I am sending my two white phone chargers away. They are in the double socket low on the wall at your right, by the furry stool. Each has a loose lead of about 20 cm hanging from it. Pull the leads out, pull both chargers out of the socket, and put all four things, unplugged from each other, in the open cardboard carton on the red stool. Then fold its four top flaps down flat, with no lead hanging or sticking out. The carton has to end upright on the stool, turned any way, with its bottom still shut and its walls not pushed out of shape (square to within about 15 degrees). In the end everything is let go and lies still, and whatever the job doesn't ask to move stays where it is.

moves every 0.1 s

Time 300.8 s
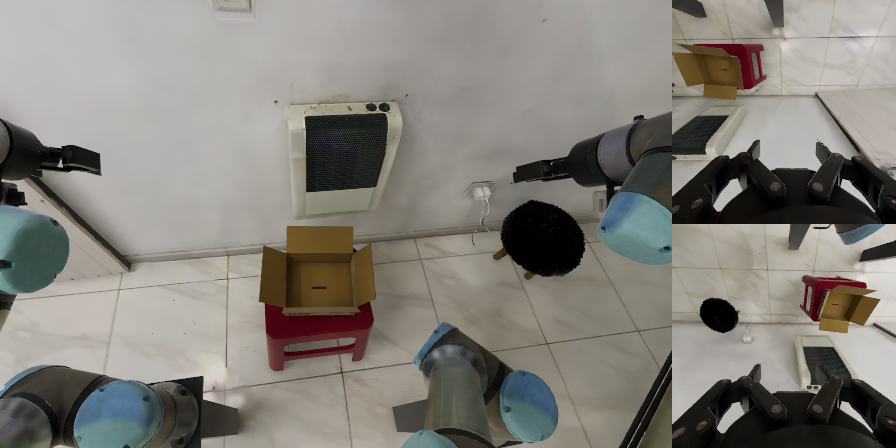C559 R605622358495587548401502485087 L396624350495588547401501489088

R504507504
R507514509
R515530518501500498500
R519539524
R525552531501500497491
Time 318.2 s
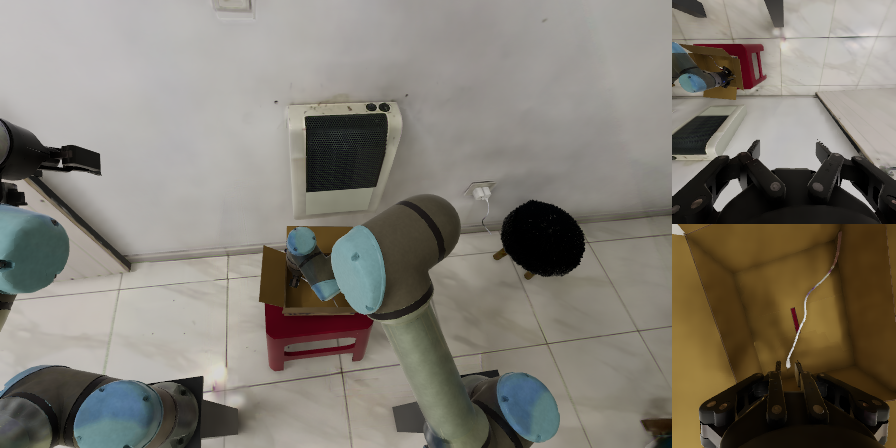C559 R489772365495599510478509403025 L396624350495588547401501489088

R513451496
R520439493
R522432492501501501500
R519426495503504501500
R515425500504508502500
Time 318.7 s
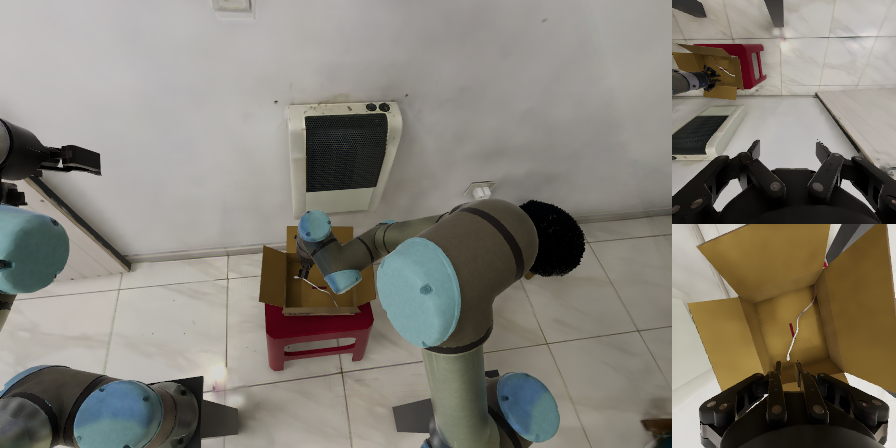C559 R497744362494599512475511404025 L396624350495588547401501489088

R524431509505510501500
R536437514505510502500
R553456522506509501500
R561470526506509502500
R568488531505509501500
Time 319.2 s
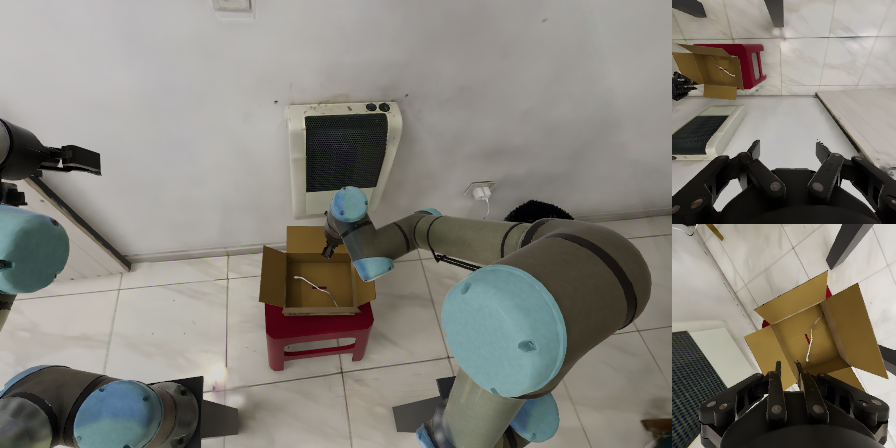C559 R518722371494597522461518410025 L396624350495588547401501489088

R568495532505509502500
R569501532505509502500
R569501532506509502500
R569501532505509501500
R569502532505509501500
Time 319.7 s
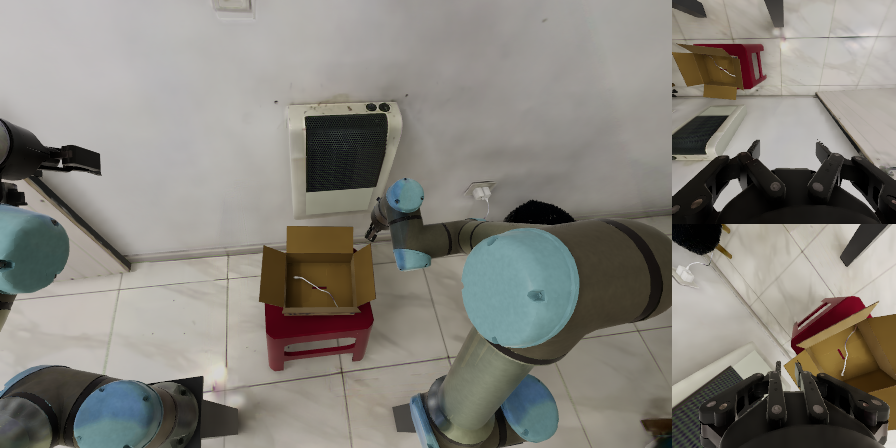C559 R549722386496595530447524418025 L396624350495588547401501489088

R569505531505509502500
R569508531505509502500
R568511532505509502500
R567512532505509501500
R567515533505509501500
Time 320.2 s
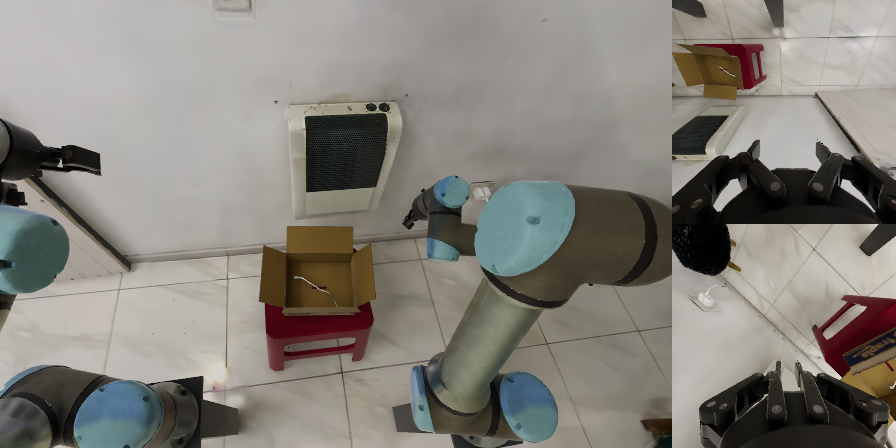C559 R580726401498592538436528429025 L396624350495588547401501489088

R567516533505510501500
R566520532505510502500
R565522532506509502500
R564526532505509502500
R563527532505509501500
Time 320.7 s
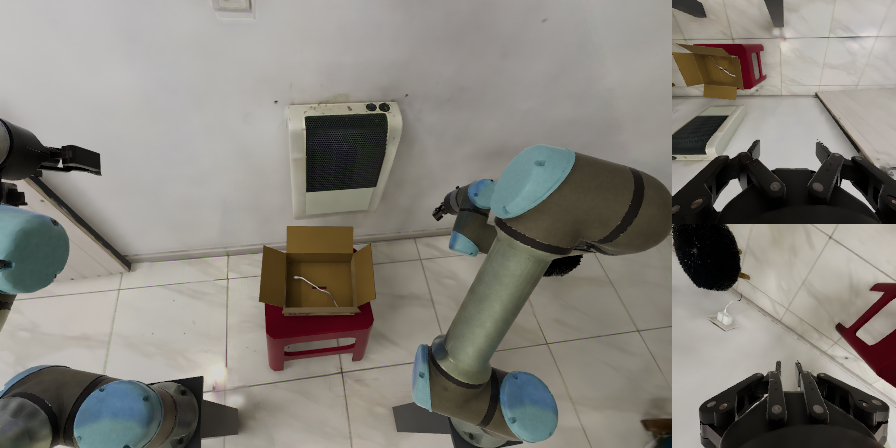C559 R610736416502589545425531442025 L396624350495588547401501489088

R562530532505509501500
R561532531505509501500
R561535531505509502500
R560535531505509502500
R560536531506509502500
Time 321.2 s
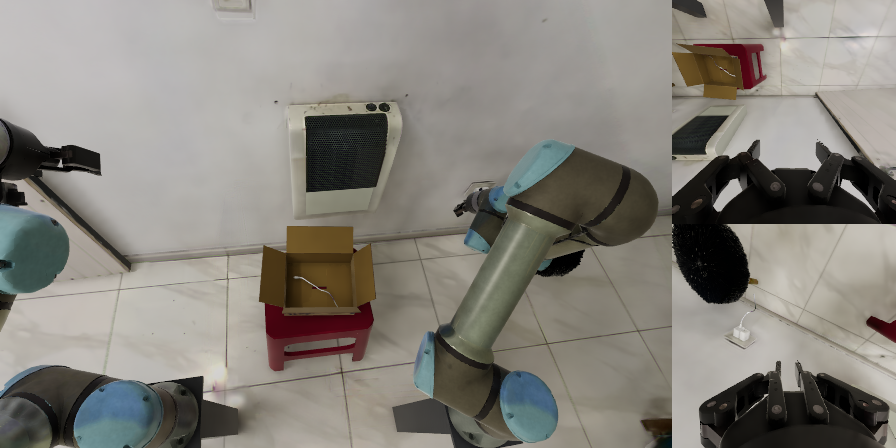C559 R638752430507585552417533456025 L396624350495588547401501489088

R559536531505510501500
R559536530505510501500
R559536531505509501500
R560536530505509502500
R560536531505509502500
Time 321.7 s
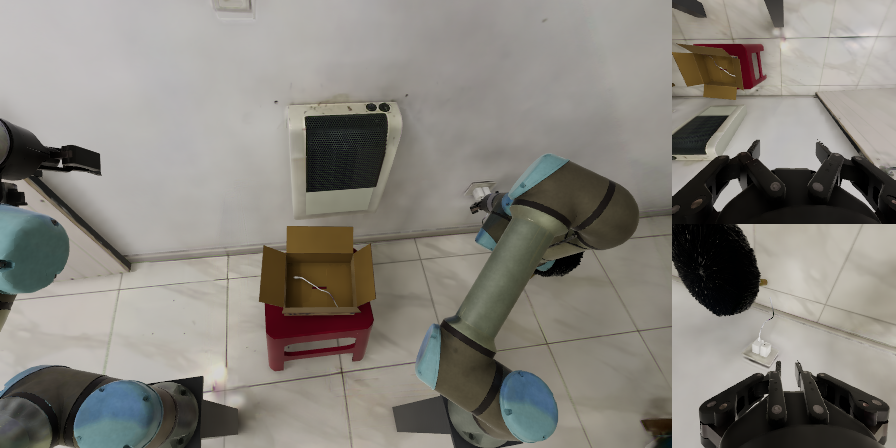C559 R665768445513581557410535472025 L396624350495588547401501489088

R559536529505510502500
R558536529505509501500
R549531524504508501500
R540526520503506501500
R521514510502504501500
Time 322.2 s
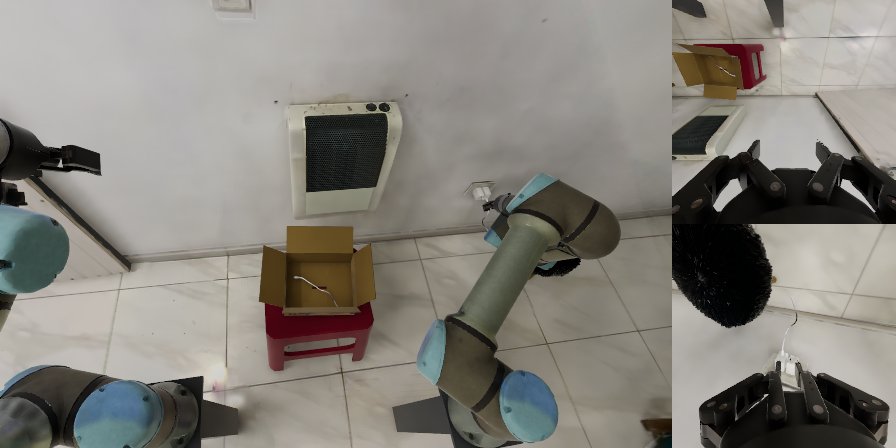C559 R688782457519577560407534485025 L396624350495588547401501489088

R510506504
hold
hold
hold
R503509507
R506518515
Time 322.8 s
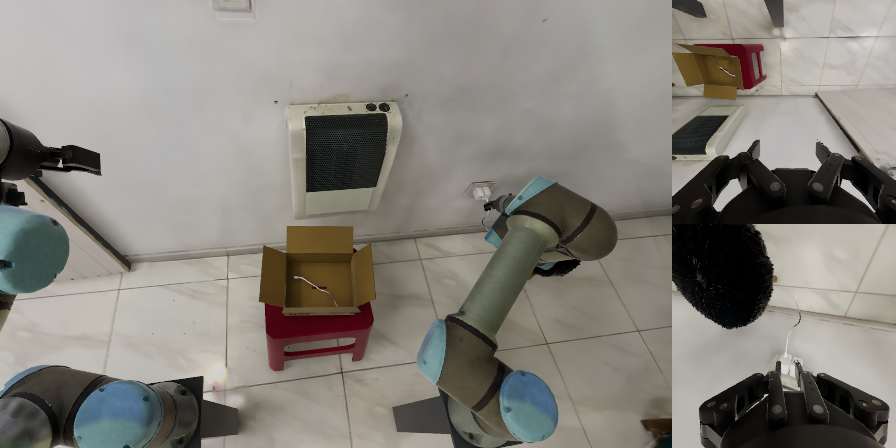C559 R690785459519577561407534487025 L396624350495588547401501489088

R507528522
R507530523
R507532524
R507531523
R505525518
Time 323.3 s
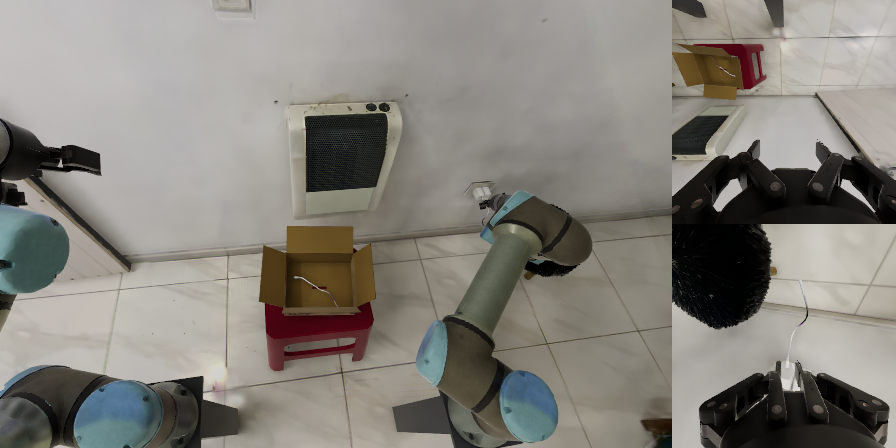C559 R693798469519577561407534487025 L396624350495588547401501489088

R504519514
R503514510
R502513510
R501509507
R501507505
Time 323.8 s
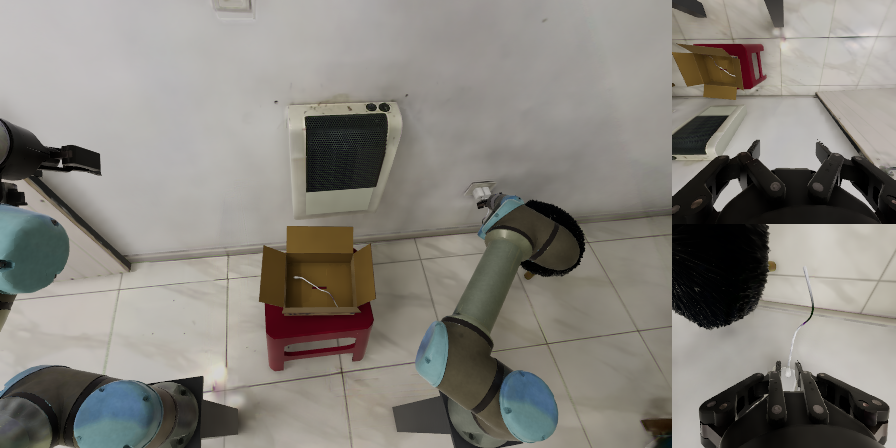C559 R694804474519577561407534487025 L396624350495588547401501489088

R500503502500499500475
R500502501500499500475
R500500500500499500476
R501500499500500500492
R500500499500500500492
R500500499500500500492
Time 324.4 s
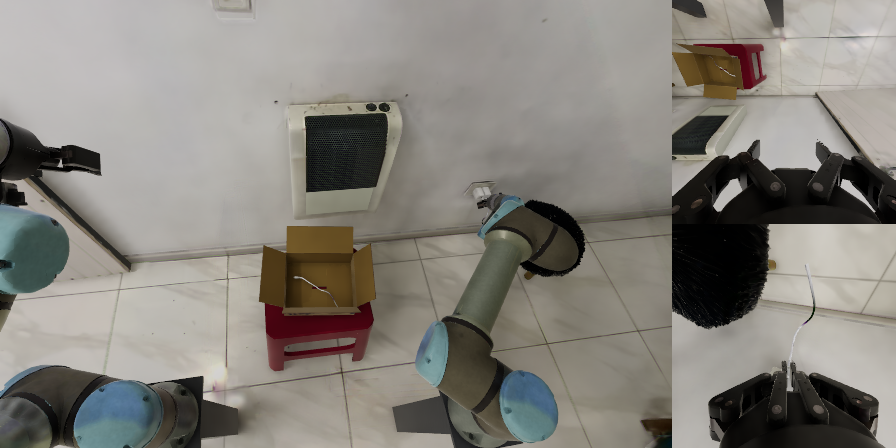C559 R694804474519577561407534486007 L396624350495588547401501489088

hold
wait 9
R501500496
R501500492
R503500485
R502500482
